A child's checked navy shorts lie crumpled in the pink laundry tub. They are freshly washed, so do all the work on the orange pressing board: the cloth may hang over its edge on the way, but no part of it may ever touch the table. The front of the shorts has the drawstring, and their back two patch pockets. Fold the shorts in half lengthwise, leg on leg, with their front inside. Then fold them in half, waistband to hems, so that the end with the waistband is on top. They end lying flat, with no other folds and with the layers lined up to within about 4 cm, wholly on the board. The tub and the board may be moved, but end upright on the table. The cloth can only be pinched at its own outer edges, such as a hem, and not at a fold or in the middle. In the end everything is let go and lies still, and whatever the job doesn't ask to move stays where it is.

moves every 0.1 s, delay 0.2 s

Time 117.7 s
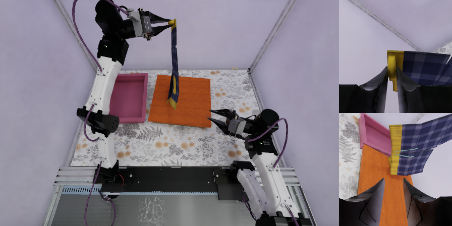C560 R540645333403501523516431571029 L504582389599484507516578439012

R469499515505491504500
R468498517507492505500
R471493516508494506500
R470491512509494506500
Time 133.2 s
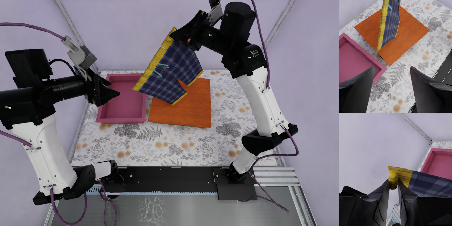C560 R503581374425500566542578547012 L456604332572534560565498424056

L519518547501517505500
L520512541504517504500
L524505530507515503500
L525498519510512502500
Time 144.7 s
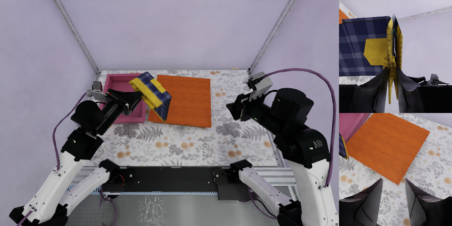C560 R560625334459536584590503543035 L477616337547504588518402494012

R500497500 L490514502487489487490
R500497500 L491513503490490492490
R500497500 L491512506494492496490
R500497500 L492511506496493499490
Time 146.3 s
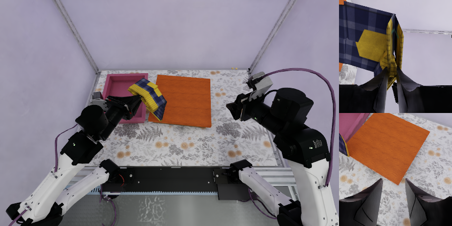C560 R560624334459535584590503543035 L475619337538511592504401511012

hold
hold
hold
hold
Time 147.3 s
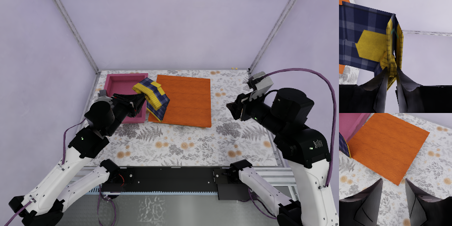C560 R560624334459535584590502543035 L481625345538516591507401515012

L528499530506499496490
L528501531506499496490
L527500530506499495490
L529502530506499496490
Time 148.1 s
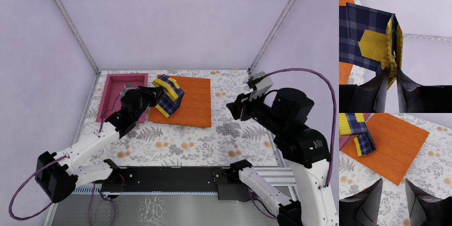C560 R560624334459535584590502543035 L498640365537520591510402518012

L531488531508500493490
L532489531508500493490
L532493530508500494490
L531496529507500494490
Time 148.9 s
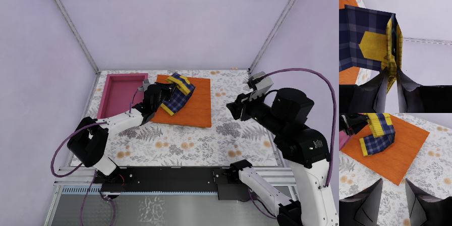C560 R560624334459535584590502543035 L514655383537519591510402517012

L530501529506499495490
L529500527506499495490
L523494520506499495490
L521492516506500495490
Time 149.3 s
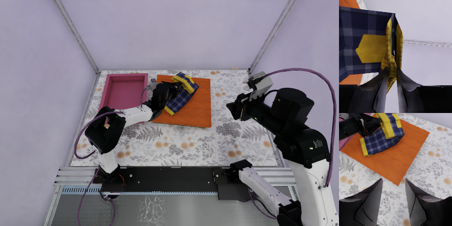C560 R560624334459535584590502543035 L521663392537519591509402516012

L519490514506500495490
L519489514506500495490
L518492513505500496490
L516492510504500496490
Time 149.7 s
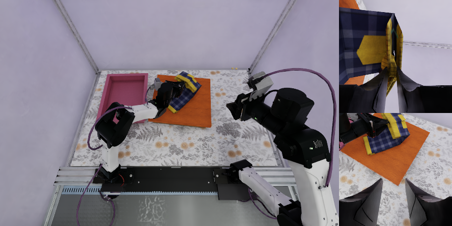C560 R560624334459535584590502543035 L525666397537517591508401515012

L515490508504500496490
L514489507504500496490
L513489506504500496490
L514490507504500497490
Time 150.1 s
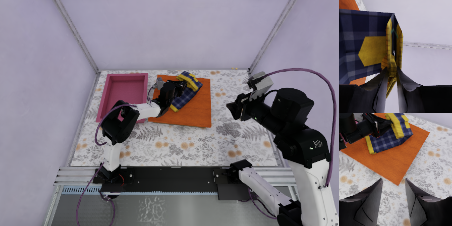C560 R560624334459535584590502543035 L527669399537517591508401515012

L513491506504500497490
L512489505504500497490
L510487502504500497490
L509486501504500497490
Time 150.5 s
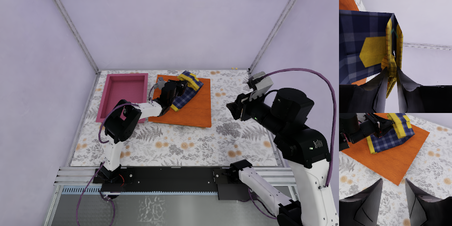C560 R560624334459535584590502543035 L528670401537516591508401515012

L509485501504500496490
L509485501504500496490
L508486501503500497490
L505491500
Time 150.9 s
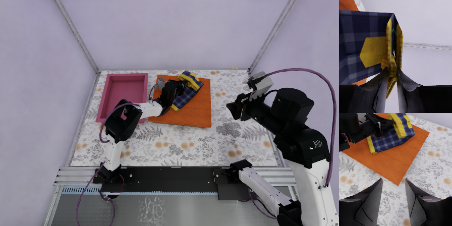C560 R560624334459535584590502543035 L530669401538515591507401513012

L501497501
L499501501
L499502501
L499502500
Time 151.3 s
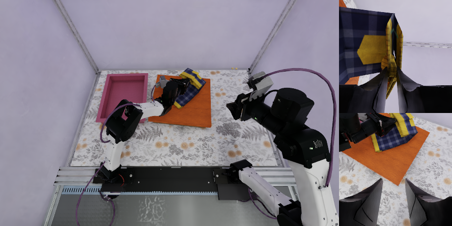C560 R560624334459535584590502543035 L531666401538512592505401511012

L500502500
L500502500
L500502500
L500502500
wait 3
L488497492
L476492484
L471491479
L464488474499500501490
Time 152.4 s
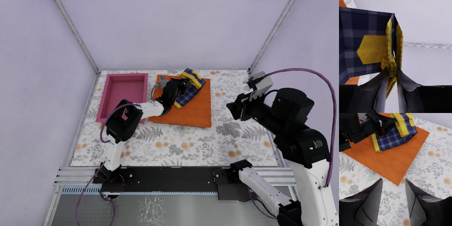C560 R560624334459535584590502543035 L530668400538514592506401512012

L460483476500500500490
L463488478499501501490
L465504480496501504490
L469516482492502507490
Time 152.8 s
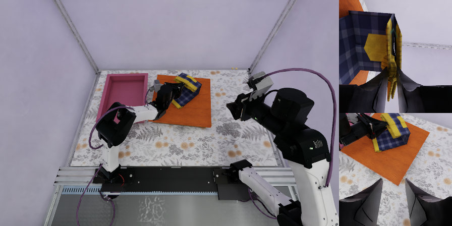C560 R560624334459535584590502543035 L520668393536518592508402516012

L474523483491502508490
L476528483490502510490
L479527484491502510490
L480527484491503510490
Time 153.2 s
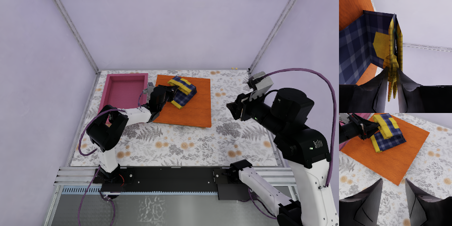C560 R560624334459535584590502543035 L513672391534525591512403522012

L483522486493503508490
L484519487494502508490
L486517487494502507490
L487515487495502507490
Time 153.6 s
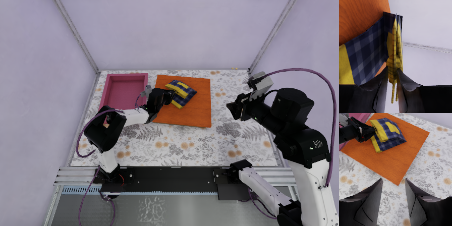C560 R560624334459535584590502543035 L510678389533532589517406528012

L488513488495502506490
L487513488496502506490
L487513489496502506490
L487513488496502506490
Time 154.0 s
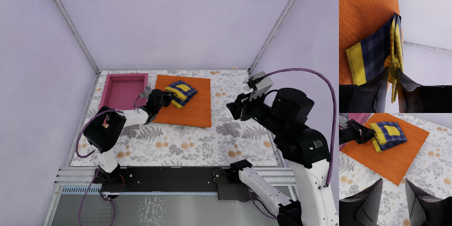C560 R560624334459535584590502543035 L509681387532537587520407532012

L488510490497502505490
L490507490498502505490
L491504491498502504490
L491503492499502504490
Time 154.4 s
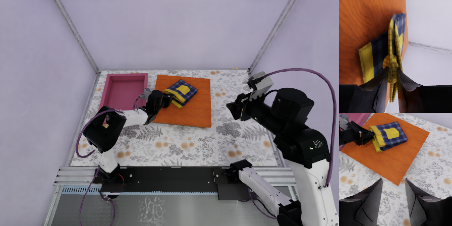C560 R560624334459535584590502543035 L508684386532539586522408534012

L492502492499502503490
L492501492499502503490
L493501494499501503490
L495501496
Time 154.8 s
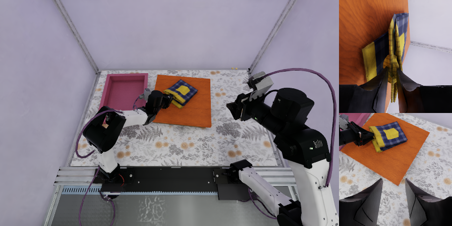C560 R560624334459535584590502543035 L507684385532541585523409534012

L498502498
L499504499
L499503499
hold
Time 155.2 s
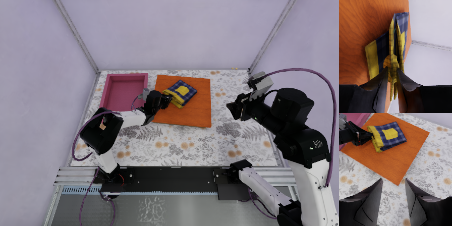C560 R560624334459535584590502543035 L506684384532542585526410534012

hold
hold
hold
hold
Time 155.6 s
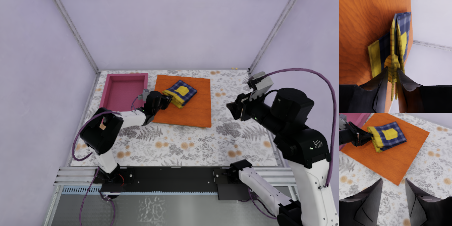C560 R560624334459535584590502543035 L506685384532542585526410535012

hold
L500499501500500499515
L500499501500500499515
L500499501500500499514
hold
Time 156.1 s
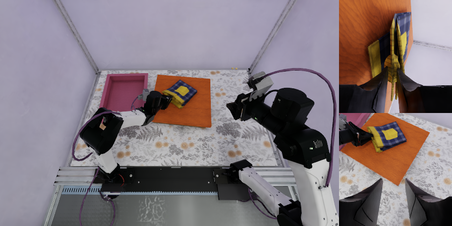C560 R560624334459535584590502543035 L506685384532542585526410535024

L502499500
L502499500
hold
L492495490
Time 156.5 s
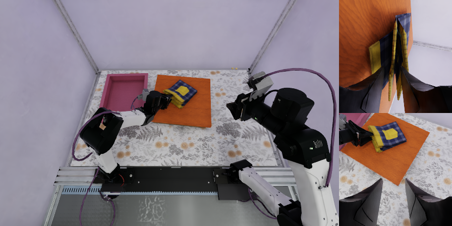C560 R560624334459535584590502543035 L505685384532542585526410535025

L483492479
L474482470
L470470468
L470459468
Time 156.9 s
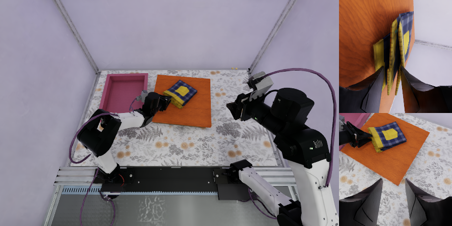C560 R560624334459535584590502543035 L501684379532543584526410535025

L470456466
L469459463497500503500
L469463462495501504500
L477486472493501506500
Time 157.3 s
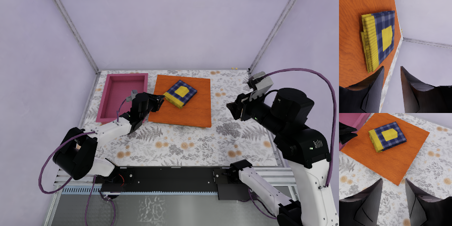C560 R560624334459535584590502543035 L492664370533534588520406529025

L487505484492501507500
L497516494492502507500
L501517499494502506500
L502509501496501504500
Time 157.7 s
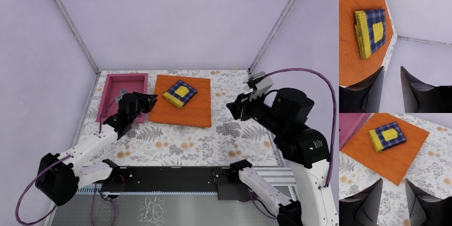C560 R560624334459535584590502543035 L486658363532538587521408532025

L502505503498501503500
L502503503
L502498502
L501496501
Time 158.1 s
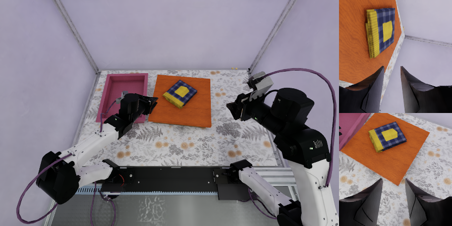C560 R560624334459535584590502543035 L486661363532542585525410536025

L500496501
L500498501
hold
hold
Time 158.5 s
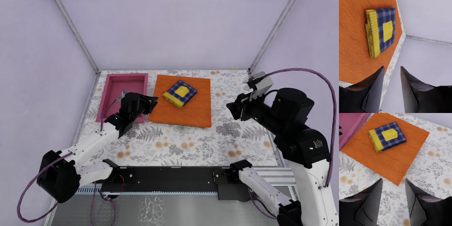C560 R560624334459535584590502543035 L487660363532542585525410535025

hold
hold
hold
hold
